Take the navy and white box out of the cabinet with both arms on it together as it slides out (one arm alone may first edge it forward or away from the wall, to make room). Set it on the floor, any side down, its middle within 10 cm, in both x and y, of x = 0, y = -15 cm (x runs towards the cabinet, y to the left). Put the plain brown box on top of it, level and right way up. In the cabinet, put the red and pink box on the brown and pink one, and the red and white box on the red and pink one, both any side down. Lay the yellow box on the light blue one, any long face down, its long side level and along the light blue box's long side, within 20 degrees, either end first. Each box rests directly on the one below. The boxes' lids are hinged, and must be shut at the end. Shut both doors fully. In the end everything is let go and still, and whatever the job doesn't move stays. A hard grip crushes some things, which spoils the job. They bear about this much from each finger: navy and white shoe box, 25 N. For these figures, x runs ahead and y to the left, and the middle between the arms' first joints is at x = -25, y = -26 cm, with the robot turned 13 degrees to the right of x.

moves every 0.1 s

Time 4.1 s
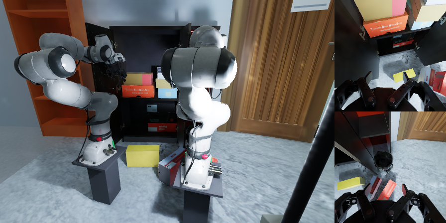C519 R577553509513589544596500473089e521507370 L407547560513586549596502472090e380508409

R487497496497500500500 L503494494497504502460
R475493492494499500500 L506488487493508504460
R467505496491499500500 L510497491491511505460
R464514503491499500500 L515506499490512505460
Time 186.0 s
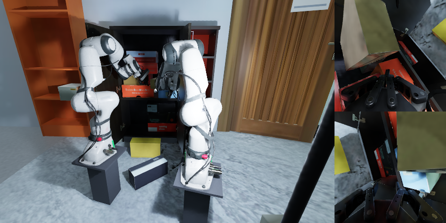C519 R508588611495576565530439574056e520492467 L453567640545576547447565445001e395485500

R501502499 L499504498
R501502499 L499503498
L500502499
hold
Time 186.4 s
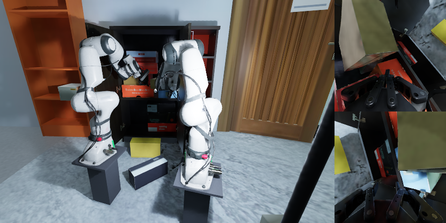C519 R508588610495576565530439574056e520492467 L453568639545577546447564445001e395485500

hold
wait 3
R501485506503500499500 L502494503502502499500
R503471512505500498500 L504489506505504499500
R503466514506500498500 L505487507505504499500
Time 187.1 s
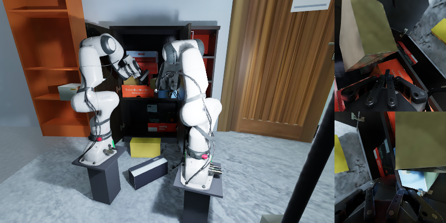C519 R509585611496575566529437572056e521492466 L453567639546576546445565447001e395485500

R502460517507499499500 L507484510507505498500
R501457520507499499500 L508481513508505497500
R501456523507499498500 L509481515509506497500
R501456525507499497500 L509482518509506497500
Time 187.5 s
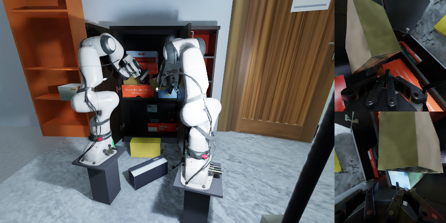C519 R511574616496570571527432568056e522491465 L455564640549573548442568455001e395485500

R500459527507499497500 L511485521508505496500
R499463528506499497500 L513487523508505496500e476512524
R500469531505500497500 L516492527508505495500e470516532
R503474535505500497500 L518495530508505495500
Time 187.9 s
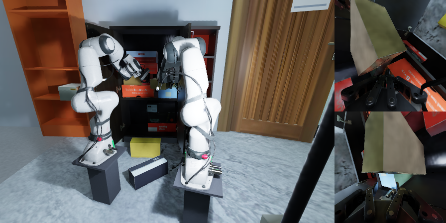C519 R511563622496565576526427564056e522491465 L459562643551570550440571462001e393486503

R504485538504500497500 L518499533507505494500
R505494541504500496500 L519501534506504495500
R502502534502499496500 L516500528505503496500
R499508532502499497500 L516502526504502496500e478523534
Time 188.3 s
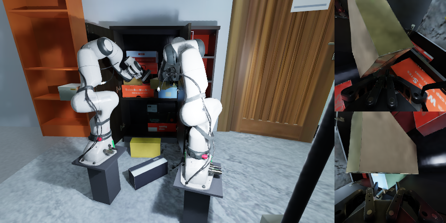C519 R514559628498563578526425561056e522492468 L462563647555567550441574467001e389490509

R497511529 L515504524503501497500e480522531
R496510526 L512502522502499496500
R496507522 L510498519502499495500
R496504518 L508495516502499495500
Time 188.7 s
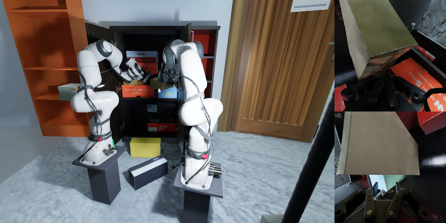C519 R514561632499563578524424561056e521495472 L464566650555567550440574469001e386493514

R493502515 L509493513502499496500
R491502514 L509492511502499497500
R490502513 L511492510502499497500
R490502512 L512492509502498497500e491510511
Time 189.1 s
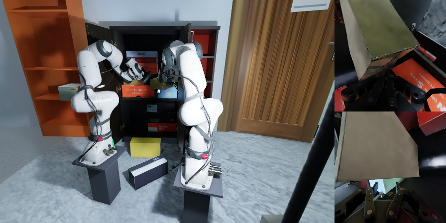C519 R513561634499562578523424561056e520496473 L466566650556566550440574470001e386494515

R489502511 L513493508502498497500e490510512
R488501510 L513494508501498496500
R487501509 L513495506501499495500
R487501508 L511495506501500495500
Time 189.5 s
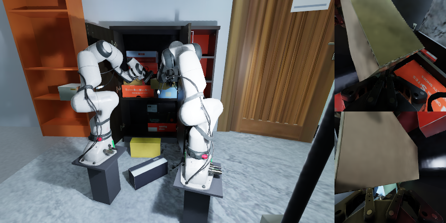C519 R511561635498562579522424561056e519497474 L468565650555566550440574469001e385494516

R489501507 L509495506501500495500
R492502507e498505506 L508494507501499496500
R492502507e498505506 L507494507501499496500
R492502507 L507494507501499496500
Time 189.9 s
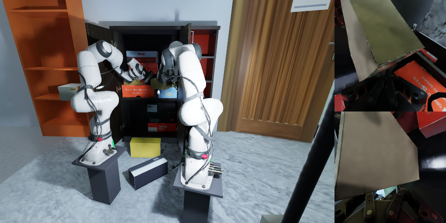C519 R511561635498562578523424561056e519497474 L469566650556566550440574469001e385495516

R492502507 L507494507501499496500
R492501507 L507494506501500496500
R492501506 L507495505501500497500
R493501505 L507495503
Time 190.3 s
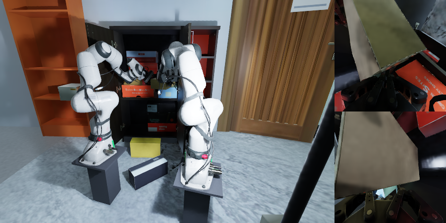C519 R510561636499562578524424560056e519498475 L469565652557564551442575469001e383496518

R493501504 L507496501
R494501502 L507497498
R494501501 L506497497
R494501500 L507498497
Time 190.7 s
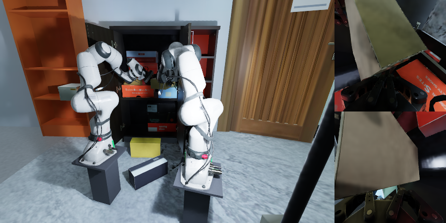C519 R510561637499562579524424560056e519498476 L469565653557564552443576469001e383496518

R494501500 L507498497
R494500500 L507498497
R494501500 L507498497
R493501500 L507498497
R493501500 L507498497
R493500500 L507498497
R493500500 L507498497
R483499501501497501500 L518498491499503499500
R472497502502496502500 L530499486498505498500
R466493503503496502500 L536497484498506497500
R460489504504495502500 L543495482498506496500
R460478501504495503500 L544484479497507496500
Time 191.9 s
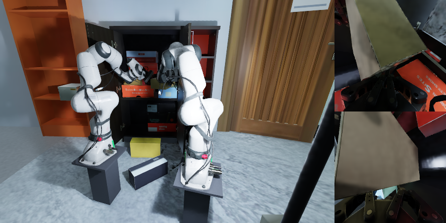C519 R510561637498562579524424560056e519498476 L469564653557564552443576469000e383496518

R461467498504495503500 L544473477497507496500
R459460489503494504500 L543466469493508496500
R458457479501494506500 L542465460490509498500
R454456465499494508500 L539465448485511500500
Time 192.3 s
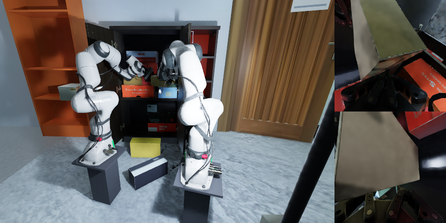C519 R511554637497561579525424559056e521497474 L469556653559563550444577469000e382495516

R451456454498493509500 L537466439482512501500
R452466458499494508500 L538476443484510501500
R451469452498494510500 L537480440483510501500
R450472448498494511500 L537483436481511501500
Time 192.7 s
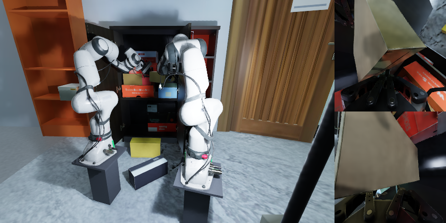C519 R508546629494563577528427562056e524491466 L467548645559571539440571463000e382491510

R451475451498494510500 L537485438481511500500
R450472447499494512500 L535483435480511500500
R449471444498494513500 L535481432479511500500
R451474448499495513500 L536483435480511499500
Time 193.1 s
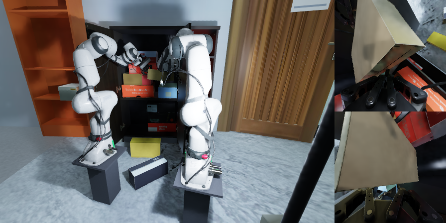C519 R505542619489566574531431566056e529486457 L464543635557578525435562456000e383489506

R451474445499495514500 L535482433479511499500
R451474443499495514500 L534482430477511499500
R455479454500495512500 L537486439481509498500
R457480461501495512500 L539487445484509497500
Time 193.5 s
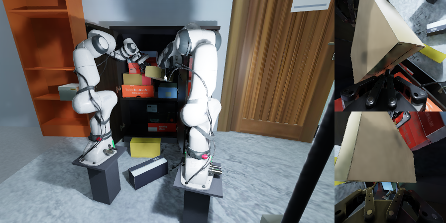C519 R501537608484567572536436568056e536482448 L461540626554583511430552451000e384488504

R457483458501496512500 L538490442482509498500
R454486451500497513500 L534491434479510500500
R454487452501498513500 L533491435480510500500
R452490448501498513500 L532496432479510501500
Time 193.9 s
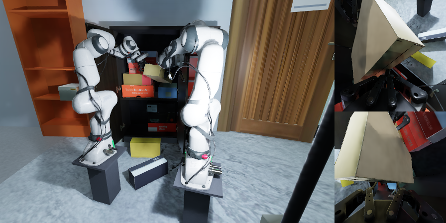C519 R499537600481568571539439569056e542480443 L459538618552586500427545448000e384488504

R453494446502499512500 L533502430478510501500
R455496452502499511500 L534504435480510501500
R457504454503500509500 L536513436481509501500
R459511457503501508500 L538520438482509500500
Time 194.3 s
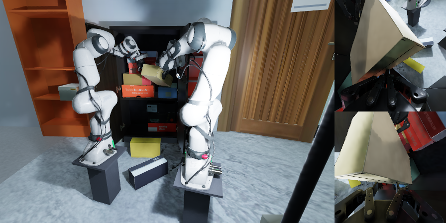C519 R496539587481569570545443569056e547479434 L457541607546587486422533446000e384488504

R461512464504500507500 L539520443484508499500
R462520468504500505500 L541529446485508499500
R463526472505500503500 L542535448486507499500
R463524476505500503500 L542533451487507498500
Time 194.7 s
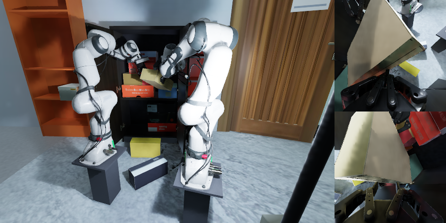C519 R495548579488570570548442566056e546479429 L457550601542588478419525447000e384488504

R464528478504500503500 L544537454489506497500
R464529481504499502500 L545540456490506496500
R463525484504498502500 L544538459491506496500
R461528485504498502500e479500505 L543541459492506496500
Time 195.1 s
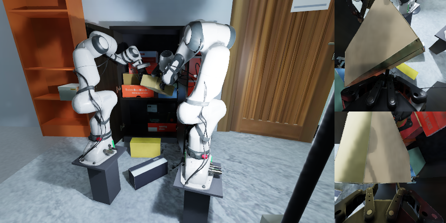C519 R496559573497571571549439562056e543479428 L459561596540588474418522447000e384488504

R460531485503498502500e479500509 L541543458492506495500
R459529488502497502500 L540539459492506495500
R459532487502497503500 L538541457491505495500
R460534487501497502500 L538543455491505495500
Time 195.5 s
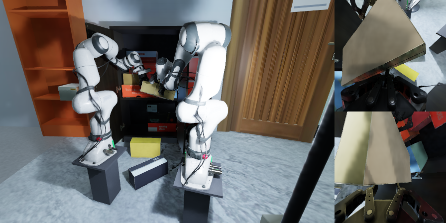C519 R496570568506570571549436559056e538479428 L460573593539588473417521448000e384488504

R460530488501497503500 L538539456491505495500
R460532487501497503500 L537541453490506495500
R460533486501496502500 L536542451490506496500
R460529487501496503500 L536539452490505495500e508502507
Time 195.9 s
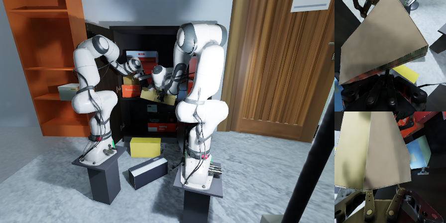C519 R495581563513569572550433555056e536479431 L460585590537589472416519449000e384488505

R460530486501496503500 L535541449490505495500e509502507
R460531485501495502500 L534543447490505495500
R461527487501495502500 L534538448490504495500
R461528486501495503500 L533540445489504495500
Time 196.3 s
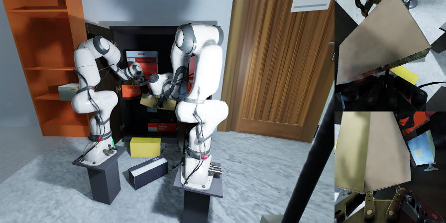C519 R495593558518567572550431553056e534480435 L461596585536589471416518449000e385489506

R460529485502494503500 L532541444489504495500
R460525487502494503500 L532538445489504495500
R460527486502494502500 L530541442489504496500
R459528485502494502500 L529542440489504496500
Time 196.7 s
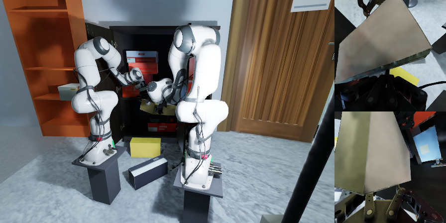C519 R494603552520566572550429550056e532480439 L461607580536589470416517449000e384490508

R459523487502493502500 L528539441489505497500
R458525485502493502500 L527541438489505497500
R457525485503493502500 L526542436489505497500
R459515491503493502500 L527532442490504497500
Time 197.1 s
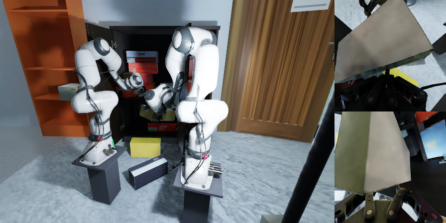C519 R493614546522565573550428548056e530482445 L460617574534589469415515450000e383491510

R459511494503492502500 L527527444490504497500
R458512493503492502500 L525529441490504497500
R457517489504491501500 L524535436489504498500
R458512492504491501500 L525530439489504497500
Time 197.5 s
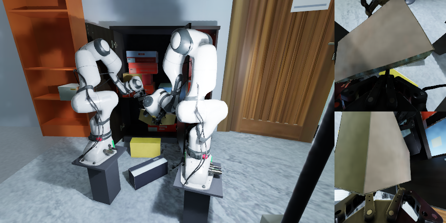C519 R492621541523564573551428547056e528483449 L459624569533589469415514450000e383492512

R458509494503491501500 L525528441489504497500
R457511493504491501500 L524531439489504498500
R457516489504491501500 L522536434489504498500
R458510493504490501500 L523530437490504498500
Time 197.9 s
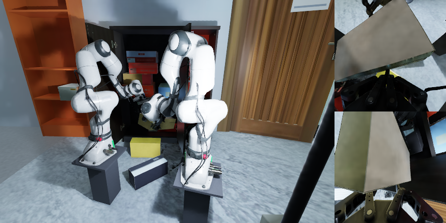C519 R490629535524563574551427545056e525485455 L458632564532589468414513451000e383494514

R459508495504490501500 L523527438490503498500e509507513
R457509495504490501500 L521529436490503499500
R456514491505490501500 L519534431490503500500
R457508495505490501500 L520528435490504499500
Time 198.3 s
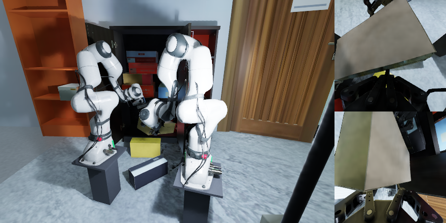C519 R489636529525562574552427544056e522488460 L457639559531589467414512451000e383495516

R458506497505489500500 L520526436489504499500
R457508496505489500500 L518528434489503500500
R455513492505489500500 L516533429489503500500
R457508496505489500500 L517528433490503500500
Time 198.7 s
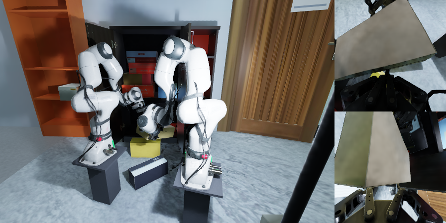C519 R487643522525561575552426543056e517492465 L456646553530589466413511452000e384497519

R457506499505489500500 L517525435490503500500
R456509498505489500500 L514526433490502501500
R454513495505489500500 L511530428490502502500
R456508500505489500500 L512525433490502502500
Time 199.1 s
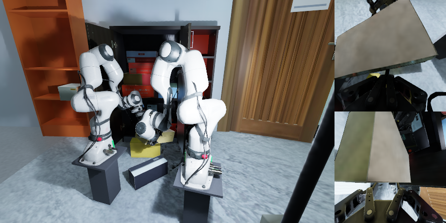C519 R485649515525560576553426541056e512497470 L455652547529589465413509452000e384499522

R457507502505489500500 L512523434490502502500
R457510501505489500500 L511525431490503502500
R456514497505489499500 L509529426491503503500
R458509501505488499500 L510524430491502503500
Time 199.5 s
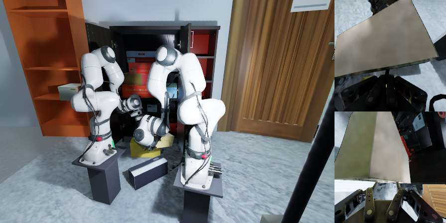C519 R483656509525560576554426541056e506503474 L454659541527589464412508453000e386502525

R459507503505489499500 L510521432491502502500
R458510502506489499500 L508523430491502503500
R457514499506489499500 L506527425491503503500
R459509503506489498500 L507522429491503503500
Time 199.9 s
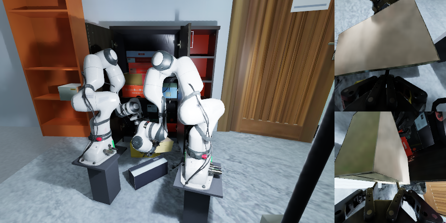C519 R481662502524559577554426540056e500510476 L453666535526590464412506452000e388505529

R461507505506489498500 L507519431491503503500
R461511505506489498500 L506522429491503503500
R460515503506489498500e474529501 L504526425491503504500
R463509508506489497500 L504521428491503503500
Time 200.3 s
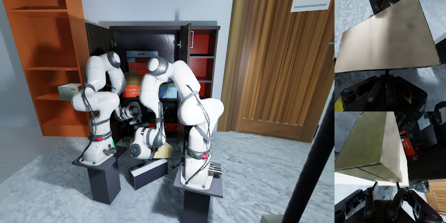C519 R478669496523559578555426539056e493518478 L452672529524590463412504453000e391510533

R466504513506490497500 L505514432491503503500
R467505515506490497500 L504514433491503503500
R466507515507490497500 L502517431491504503500
R467510515507489497500 L501520429491504503500
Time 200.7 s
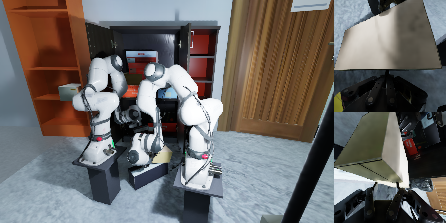C519 R476676490523559578555427539056e489526480 L451678526524590464412504452000e394514537

R468512514507489496500 L501522427490504503500
R470513517507489496500 L501521429490504503500
R500500500500500500500 L500500500500500500500
R500500500500500500500 L500500500
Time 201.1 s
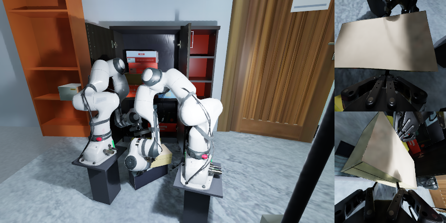C519 R472682486522560577559429539056e485533480 L453683524524590464412505452001e397519540

R502494504 L500496502
R506492504500498497500 L495496497
R511492504500497496500 L490497490
R515493504500497495500 L487498487497500502500
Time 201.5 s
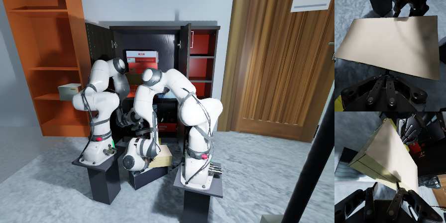C519 R469682486521561577562431537056e485533480 L456682527526590466412507453001e397519540

R517493504500497494500 L486498486497500502500
R517493504500497494500 L486498486497500502500
R516493506500497494500 L486498485497500502500
R514493508500497495500 L487498485498500502500
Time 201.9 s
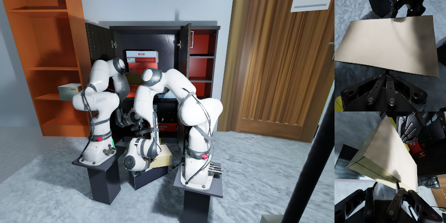C519 R471682485522561576560430538056e485533480 L455682525525590464412506452001e397519540

R510495509500498496500 L489500488
R505497509501498497500 L493502492
R502499509501498498500 L497504495
R500502508 L499507497
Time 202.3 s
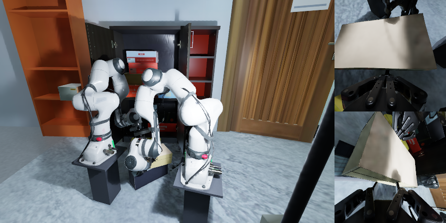C519 R473682486523560576559429538056e486533481 L453683523524590463413504452001e396519540

R499505507 L500509497
R498508506 L501512498
R497510505500497499500 L503513499
R495512504500497499500 L504514500
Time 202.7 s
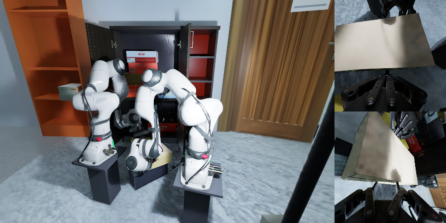C519 R475683486524560576558429538056e485534481 L452684522524590463413503451001e396521541

R494511504 L504514502
R493510504 L504513504
R493508501 L504511509
R494506499 L503509512502502499500
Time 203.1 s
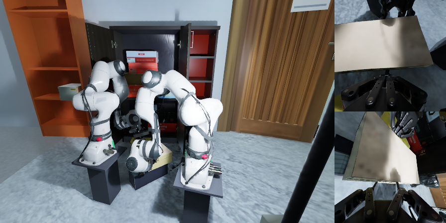C519 R475685486524561576558429539056e485536481 L451686521524589462413503451001e396522542

R494504498502497500500 L503508513502502499500
R495503496502497500500 L502507516502502500500
R497503493502497500500 L500507518503502500500
R499503491 L499506520503502500500
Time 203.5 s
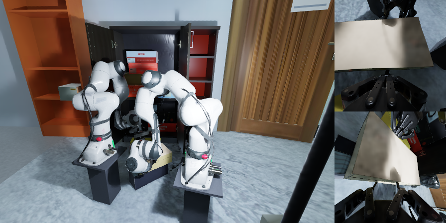C519 R474685486523560576558429539056e485536481 L452686522524589462413503450001e396523542

R500503490 L499506521503502500500
R501504490 L498506520503502500500
R502504491 L498506520503502500500
R503505491 L498506520503502499500
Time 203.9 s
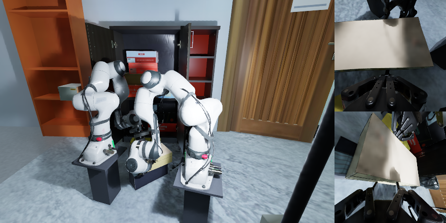C519 R474685485522560577557428539056e484536480 L452686522524589461413502451001e396523542

R503505491 L499506520504502499500
R504505492 L499506520504502499500
R504505494 L498506520504501499500
R504503497 L498505518503501500500
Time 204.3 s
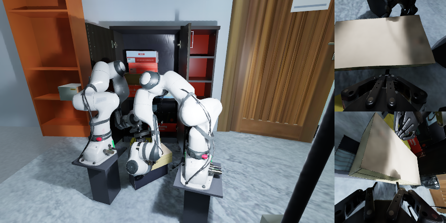C519 R474686483521559578557428539056e483537479 L452687525524589462412503452001e396523542

R503502499 L497505513
L498503507
L498502501
hold
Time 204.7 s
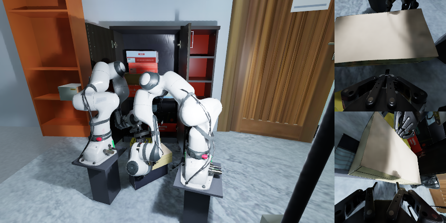C519 R474686483521559578557428539056e482538479 L451688527524590463412504452001e396524543

L500500498
hold
hold
hold
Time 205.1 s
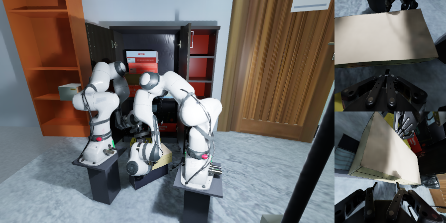C519 R474686483521559578557428539056e482538479 L452688527524590463412504453001e397524543

hold
hold
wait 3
R500481488499501500524 L494482509501499501500
R499463477499502500524 L488465519501499502500
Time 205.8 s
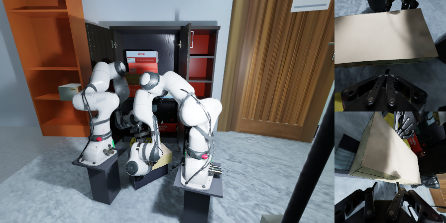C519 R474686482522560577558428539064e483537479 L451688528523590463412504453001e397523542

R505450482499504501522 L486464523502499505500
R511440495500504501509 L485466523502498506500
R518438510501504501500 L486474518503498507500
R525442523500505501500 L490487511503498507500
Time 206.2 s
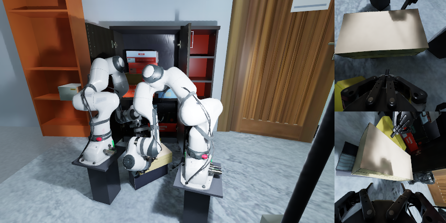C519 R475674479525560576561429536080e487527478 L448680536519592466412501452001e397515537

R528448529499505501500 L492497506503498508500
R528453530498505501500 L492504504502498508500
R524458534498506501500 L493506511503499509500
R518461537497507500500 L494505521504499508500
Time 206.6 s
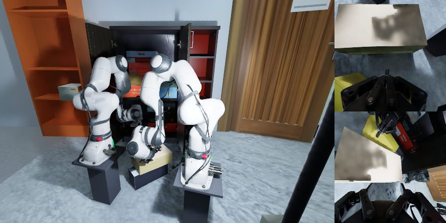C519 R481664489529562573565431533080e498514479 L445682538512594468413495451001e403513536

R513465538497508500500 L494504526504499508500
R503473540496509500500e530466487 L494499532504499508500
R495482541495509500500e523478492 L493495535504500507500
R487489541494510500500 L493492537503500506500
